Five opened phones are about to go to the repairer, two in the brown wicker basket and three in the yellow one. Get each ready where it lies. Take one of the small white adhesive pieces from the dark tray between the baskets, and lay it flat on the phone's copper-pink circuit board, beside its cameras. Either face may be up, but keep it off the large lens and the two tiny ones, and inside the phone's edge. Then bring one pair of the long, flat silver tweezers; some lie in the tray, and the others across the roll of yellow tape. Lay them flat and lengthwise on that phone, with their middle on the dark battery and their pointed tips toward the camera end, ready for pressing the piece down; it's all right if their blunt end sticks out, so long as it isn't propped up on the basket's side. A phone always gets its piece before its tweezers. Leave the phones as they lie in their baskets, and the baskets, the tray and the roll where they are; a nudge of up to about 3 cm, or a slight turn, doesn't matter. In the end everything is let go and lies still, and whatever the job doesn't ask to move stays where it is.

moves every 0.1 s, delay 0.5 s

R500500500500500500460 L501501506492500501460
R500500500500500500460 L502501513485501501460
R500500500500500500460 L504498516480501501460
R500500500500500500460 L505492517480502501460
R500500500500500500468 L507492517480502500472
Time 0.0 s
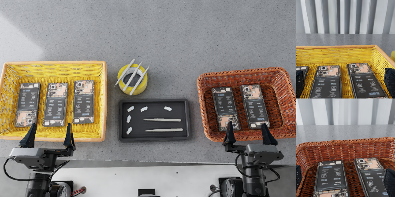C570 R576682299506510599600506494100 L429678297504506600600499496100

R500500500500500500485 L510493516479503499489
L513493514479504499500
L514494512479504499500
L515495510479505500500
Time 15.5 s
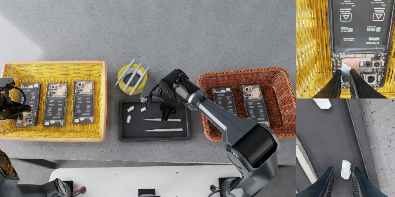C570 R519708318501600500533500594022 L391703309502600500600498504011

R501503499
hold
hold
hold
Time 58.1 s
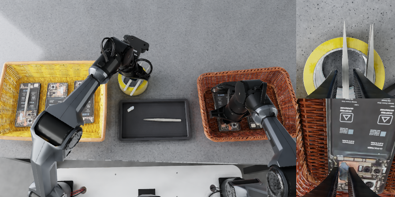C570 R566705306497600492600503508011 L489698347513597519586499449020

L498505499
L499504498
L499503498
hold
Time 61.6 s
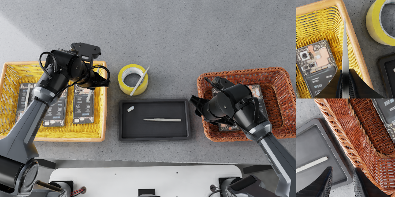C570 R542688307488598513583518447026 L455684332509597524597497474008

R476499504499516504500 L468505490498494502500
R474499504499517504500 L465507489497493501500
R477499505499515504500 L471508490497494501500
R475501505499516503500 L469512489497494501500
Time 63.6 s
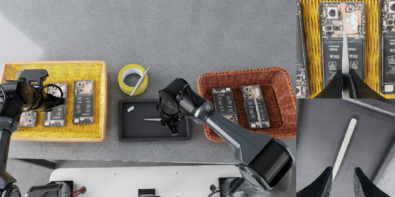C570 R515700308496600500526501403026 L420694317501597523600499501008

R496495506505500502500 L500510503
R496495505505499502500 L501510503
R496494505504499502500 L501510503
R497495506504499503500 L500508502
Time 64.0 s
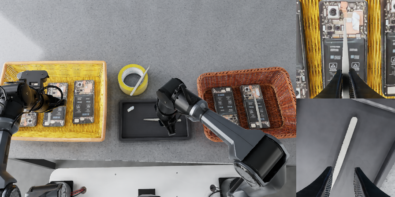C570 R514702308498600498524499403026 L420696317500597524600499501008

R497495505504499503500 L500504501
R498495504503499502500
R499496502
hold
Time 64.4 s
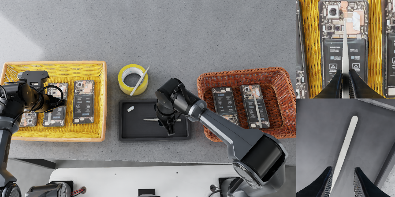C570 R513702308498600499524499403026 L420697318501597523600499501008

hold
hold
hold
hold
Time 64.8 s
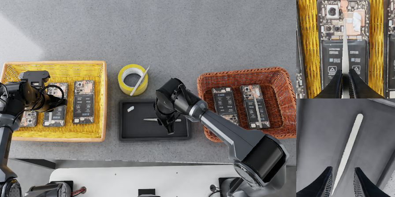C570 R513701309496600501524502403026 L420698318501598522600499501008

R500505500499500498500 L500504500
R500510500497500497500 L500508500
R500514500496500496500 L500510501
R500516499496500496500 L500510501
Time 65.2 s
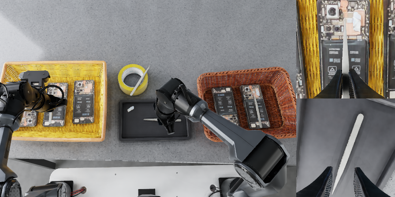C570 R513701310496600502525503403026 L420698318501598522600499501008

R501513498497500497500 L500507501
R501511498 L500506501
R501512498 L500506501
R502514498 L500506500
R502515497 L500507500
R502515497 L500506500
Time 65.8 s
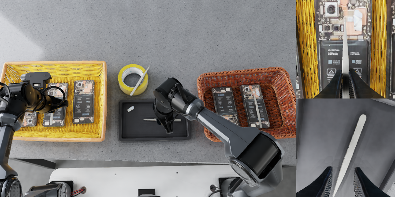C570 R512704310498600499525500403026 L420702318501598521600499501008

R502511496 L500504500
R503509496
R503507496
R503507497
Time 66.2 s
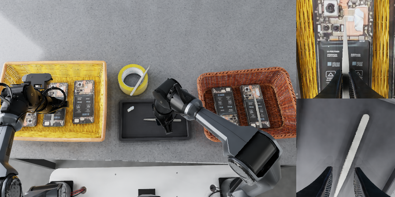C570 R512706310498600500525500403026 L420703318501598521600499501008

R503506497
R503506497
R502505497
R501503498
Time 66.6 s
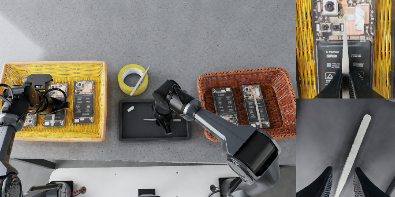C570 R512708310498600500525500403026 L420704318501598522600499501008

R501502499
hold
hold
R501501499500501500480 L500500500501500500514
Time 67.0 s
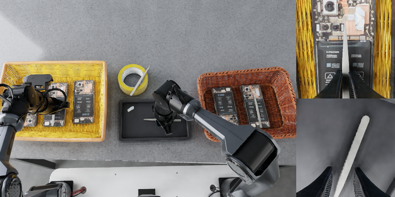C570 R512709310499600499525499403026 L420704318501598522600499501008

R500501499500501500480 L500500500501500500514
R501501498499501499492 L500499501500500500508
R501501497
R501500498
R501501498
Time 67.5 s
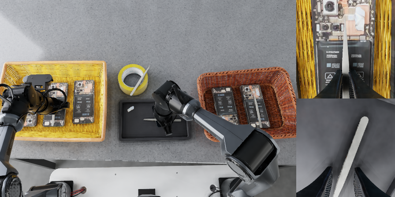C570 R512709310499600499525500403015 L420705318501598522600499501012

R501500498
R501500498
R502484499501499502500 L501488500
R502467499504498504500 L502477499500501500500
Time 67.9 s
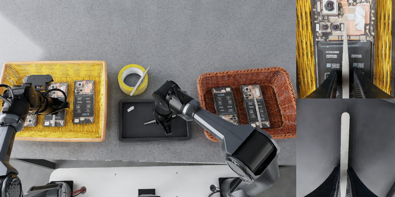C570 R512709310499600500525500403008 L420705318501598522600499501021

R506453503509495508500 L508469498499503500500
R508444507513491512500 L513466498499505501500
R515448510514485510500 L523469497498509502500
R523456512514482508500 L529473496498512503500
R528468512513480504500 L533480495498514503500
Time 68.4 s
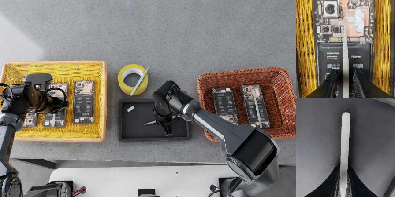C570 R513708309500600498524499403008 L420703319501598522600499501021

R530475512512478501500 L534485495498515504500
R530482513511478498500 L535491496499516504500
R531486514510477497500 L535495496500516503500
R532490515509477495500 L535499497500516503500
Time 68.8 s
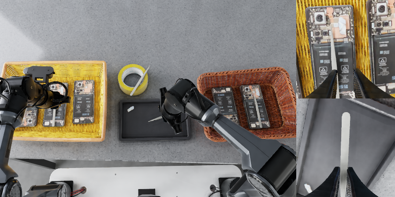C570 R517691310489599510537513408008 L427692319503598520600498492021

R533492514509477494500 L535501498500516503500
R533494514508477493500 L535501498500516503500
R533495514508477493500 L535501498500516503500
R533495514507476493500 L535500499500517503500
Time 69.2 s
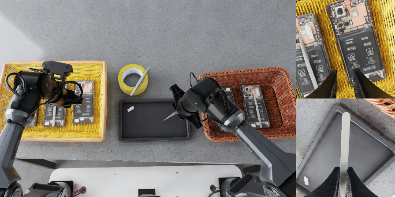C570 R527686312487598516557520420008 L439688319505598519597500474021

R534495514507476493500 L535500499500517503500
R534495514507476492500 L535501498500517502500
R534495514506477492500 L535501498501517502500
R534497514505477492500 L536502497501517502500
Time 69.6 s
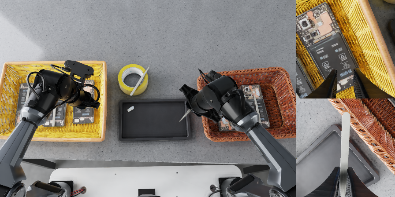C570 R538685314490598518576519438008 L452688319507598518590501457021

R534499514504477492500 L537502498500517501500
R534502513503477492500 L537505498499517501500
R534505513501477491500 L536508497498517501500
R532512513498478492500 L532515496497515502500
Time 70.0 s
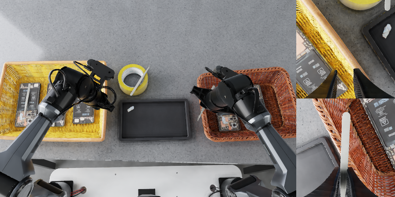C570 R548685316492598519591515461008 L464688319509598517581503441021

R528517512496480494500 L526517496496512503500
R522516511496484496500 L519515496497509503500
R515515509497490497500 L511511497497506502500
R509514508497494499500 L506507497498503502500
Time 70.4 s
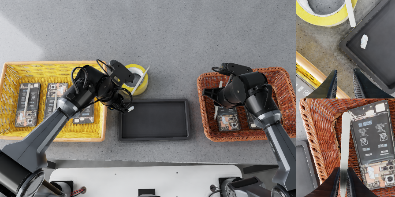C570 R559686318496598518598507484008 L477691319510598514568503427021

R507513509498496499500 L503505497498502501500
R506511509498497500500 L503503497
R505509509499497500500 L502502497499502501500
R505508509500498500500 L502501497
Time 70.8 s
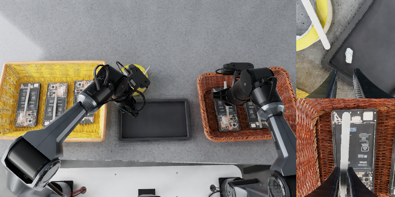C570 R566692320498599510600501502008 L484698319508599508560502420021

R505507509500498500500 L502501497500502501500
R505507509500498500500 L502500497
R504506509 L501500498500501500500
R504502509 L501497498
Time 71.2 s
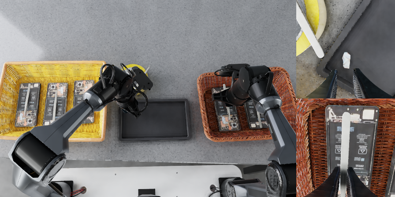C570 R568696319499600504600501506008 L484701319506600505559500419021

R503500509503499500500 L501496499
R503499509504499500500 L501495499
R503499509504499500500 L501495499
R503499509504499500500 L500494499
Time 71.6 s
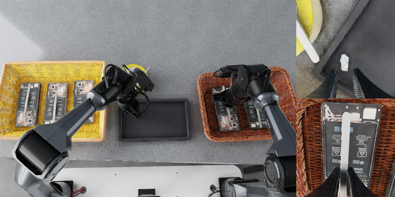C570 R568699319499600500600501508008 L485703318505600503558500419021

R503498509504499500500 L500494499
R502498509504500500500 L500494499
R502499507 L500495499
R501499505 L500496499
R501499503 L500497499
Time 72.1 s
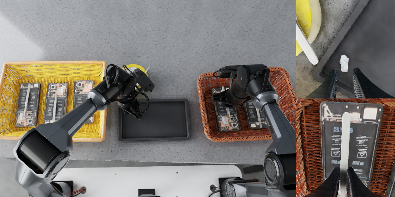C570 R568700319500600499600501508008 L485703318505600503558500419021

R500499502
hold
hold
hold
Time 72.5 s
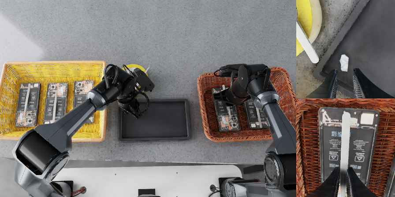C570 R569700321499600502600500508008 L485702318505600504558500418021

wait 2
R500503500497500500500 L500506499497500503500
R501507499495500500500 L499510499495500504500
R501510498495500500500 L499514500494500505500
R501510497495499500500 L498516499495500505500
R500506497497499500500 L499512500496500504500
R500505496 L499510499497500503500
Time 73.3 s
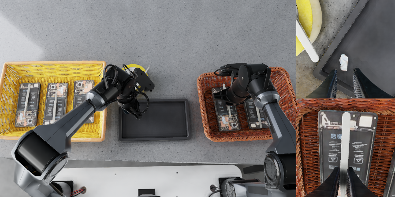C570 R569700322499600503600500508008 L485702318506600504558500418021

R500505497 L498510500497500503500
R500506496 L498511500498500502500
R500508495 L498512500
R500508495 L498512500
